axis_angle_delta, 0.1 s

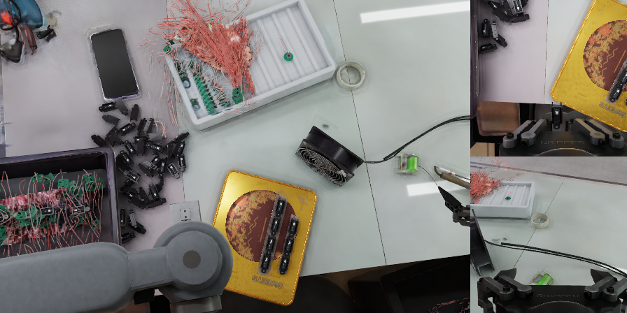R 299 -345 156, 78 20 -59, 26 -97 1, 102. L 199 153 143, -3 4 -100, 0 -100 -4, 15. Camera 186 93 1000, 24 -4 -97, -16 -99 0

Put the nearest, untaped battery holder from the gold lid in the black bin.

left position: 0.9 3.5 0.1; rotation: 0.01 -0.22 0.98 6.6; gripper: 0.9
